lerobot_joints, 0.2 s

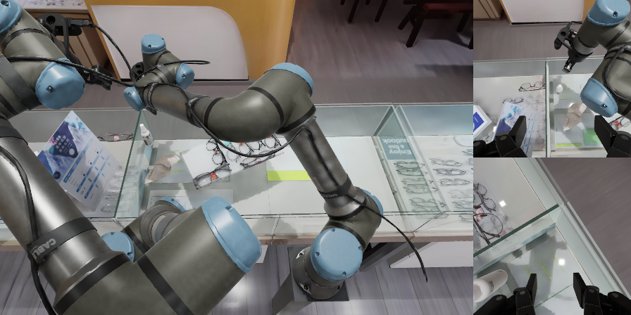R joints -40 -136 -61 -63 94 -10, 622 278 96, 8 19 -98, 86 -50 -3, 51. L joints -46 -55 -109 -85 72 42, 380 343 420, 49 -1 -87, -2 -100 0, 88. Camera -196 -28 916, 57 -1 -82, -2 -100 0
{"right_j1.pos": -40.3, "right_j2.pos": -136.2, "right_j3.pos": -61.1, "right_j4.pos": -62.8, "right_j5.pos": 94.2, "right_j6.pos": -9.9, "right_grip.pos": 58, "left_j1.pos": -46.0, "left_j2.pos": -55.0, "left_j3.pos": -108.9, "left_j4.pos": -85.3, "left_j5.pos": 71.5, "left_j6.pos": 41.7, "left_grip.pos": 100}

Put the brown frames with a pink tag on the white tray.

{"right_j1.pos": -39.9, "right_j2.pos": -138.0, "right_j3.pos": -58.4, "right_j4.pos": -63.0, "right_j5.pos": 94.4, "right_j6.pos": -12.0, "right_grip.pos": 58, "left_j1.pos": -46.0, "left_j2.pos": -55.0, "left_j3.pos": -108.9, "left_j4.pos": -85.3, "left_j5.pos": 71.5, "left_j6.pos": 41.7, "left_grip.pos": 100}
